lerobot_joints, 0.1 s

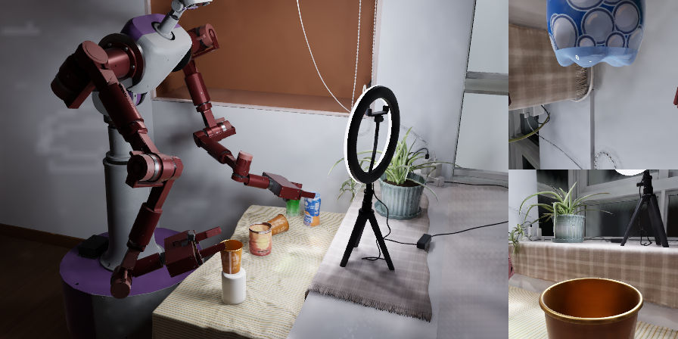R joints -6 72 84 63 -41 -132 2, 404 -344 211, 82 48 30, 50 -86 0, 92. L joints 27 94 133 67 58 -85 -91, 505 255 146, 67 67 -33, -70 71 1, 92. Camera 1000 -1676 957, -32 88 -34, 94 34 0
{"right_j1.pos": -5.6, "right_j2.pos": 71.6, "right_j3.pos": 83.7, "right_j4.pos": 63.0, "right_j5.pos": -40.7, "right_j6.pos": -132.3, "right_j7.pos": 1.9, "right_grip.pos": 100, "left_j1.pos": 26.7, "left_j2.pos": 94.4, "left_j3.pos": 132.7, "left_j4.pos": 67.0, "left_j5.pos": 58.1, "left_j6.pos": -85.1, "left_j7.pos": -90.8, "left_grip.pos": 100}

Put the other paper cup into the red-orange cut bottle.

{"right_j1.pos": -5.6, "right_j2.pos": 71.5, "right_j3.pos": 83.8, "right_j4.pos": 63.0, "right_j5.pos": -41.0, "right_j6.pos": -132.7, "right_j7.pos": 1.6, "right_grip.pos": 100, "left_j1.pos": 26.7, "left_j2.pos": 94.4, "left_j3.pos": 132.7, "left_j4.pos": 67.0, "left_j5.pos": 58.1, "left_j6.pos": -85.1, "left_j7.pos": -90.8, "left_grip.pos": 99}
